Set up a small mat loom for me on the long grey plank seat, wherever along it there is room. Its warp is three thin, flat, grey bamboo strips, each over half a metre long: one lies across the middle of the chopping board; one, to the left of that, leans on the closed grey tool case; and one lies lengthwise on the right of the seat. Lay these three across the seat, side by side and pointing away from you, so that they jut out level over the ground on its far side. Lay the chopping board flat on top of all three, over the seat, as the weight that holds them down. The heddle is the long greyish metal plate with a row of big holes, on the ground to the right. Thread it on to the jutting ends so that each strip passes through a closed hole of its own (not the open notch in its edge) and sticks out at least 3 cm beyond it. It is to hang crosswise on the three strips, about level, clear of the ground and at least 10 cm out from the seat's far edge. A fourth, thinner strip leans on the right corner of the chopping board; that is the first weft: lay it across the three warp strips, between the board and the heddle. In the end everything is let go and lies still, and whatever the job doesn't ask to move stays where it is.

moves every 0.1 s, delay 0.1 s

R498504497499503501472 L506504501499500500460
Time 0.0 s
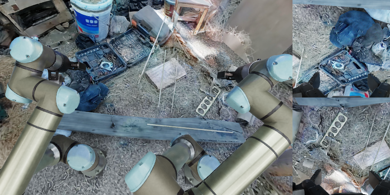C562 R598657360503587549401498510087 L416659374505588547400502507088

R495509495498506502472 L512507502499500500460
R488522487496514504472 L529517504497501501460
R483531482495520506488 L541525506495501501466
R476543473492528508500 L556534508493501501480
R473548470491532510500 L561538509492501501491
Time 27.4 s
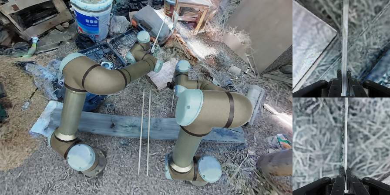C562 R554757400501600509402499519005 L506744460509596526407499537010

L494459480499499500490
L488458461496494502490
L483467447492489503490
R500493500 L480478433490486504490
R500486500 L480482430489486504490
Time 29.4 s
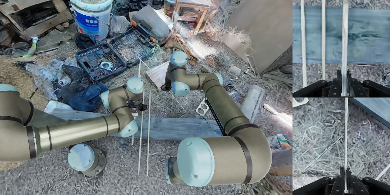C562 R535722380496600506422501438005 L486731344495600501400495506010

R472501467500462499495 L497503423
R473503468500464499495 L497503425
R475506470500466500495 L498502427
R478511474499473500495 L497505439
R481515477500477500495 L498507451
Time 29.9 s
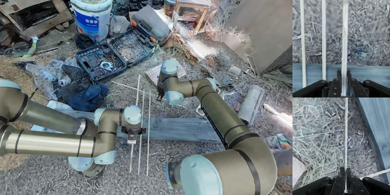C562 R522724365495600502471500404005 L484732307496600501400495506010

R485520481500483499495 L498509469
R486524482500485499495 L499509477
R490524486499489499495 L498512483
R492522489500491500495 L499514483
R496519494500495500495 L499514486
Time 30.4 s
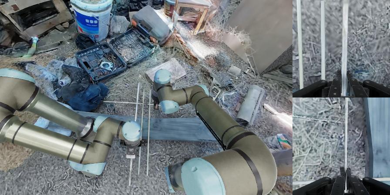C562 R516732359495600501491500400005 L483736297495600501400495506010

R498518496 L499512488
R499515498 L499507493
R500514498 L499504497
R500509499
R500505499
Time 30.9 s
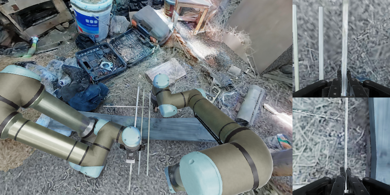C562 R516739358495600501494500400005 L483740293495600501400495506010

hold
hold
hold
R500500499500500500517 L500500500499500501514
R500500500500500500517 L500500500499500500512
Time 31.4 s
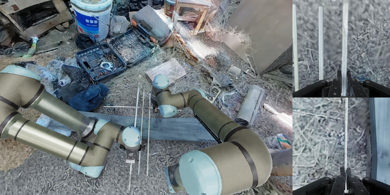C562 R516740358495600501494500400005 L483740293495600501400495506010

R500500500500500500517 L500499500499500500512
R500500500500500500507 L500499499
hold
hold
hold
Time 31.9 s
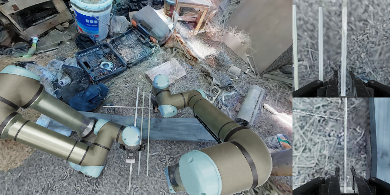C562 R516740358495600501494500400022 L483740293495600500400495506022

hold
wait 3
R500494500 L500493500
R500487500 L500487500
R501471502 L500469502500499500500
R502459504 L499458504
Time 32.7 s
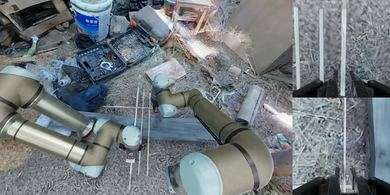C562 R516737357495600500494500400022 L483737293495600500400495506022

R516463521500502500540 L494459524500494500540
R528475536500503500540 L487472542501489499540
R541489552500504499540 L480486562501483499540
R543494555500504499528 L479490568501482499528
R546497558500505499516 L478494573500481500516
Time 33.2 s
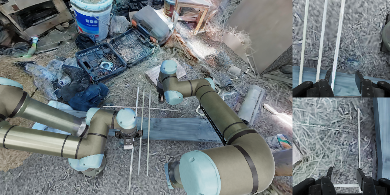C562 R526726370496600500491500400053 L478723309496600500400496491053

R546498558500505499500 L479493572500481499500
R546497558500504499500 L481495572501481499500
R546498558500504499500 L485496573501481499500
R545500558500504499500 L492499574501481500500
R543503559499505499500 L496500574500481500500
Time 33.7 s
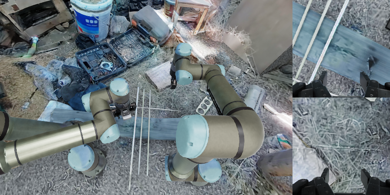C562 R547725396497600501484500401063 L471721342496600500407497462064

R541508559499505499500 L502503571500481500500
R539510560499505499500 L505505569500482499500
R537515560500504499500 L512507567501482499500
R536517561500504499500 L515508567501482499500
R531518554500504499500 L521510567501481500500
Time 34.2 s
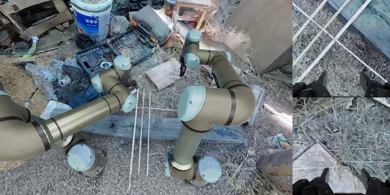C562 R565729422499600500477500403063 L474723373498600499422498437064

R526517548500504499500 L524511568500481500500
R517513533500503499500 L528512568500481499500
R513509523 L529513568501482499500
R506504510 L530514568501481499500
R504501504 L531514569501481500500
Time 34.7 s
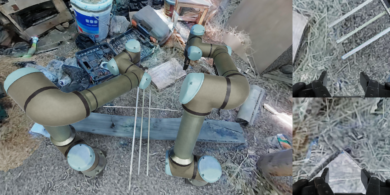C562 R574735439500600500473500404063 L487728406499600500446499416064

L529514569500481500500
L529514567500482500500
L525513560500483500500
L523511552500485499500
L516508535500490499500
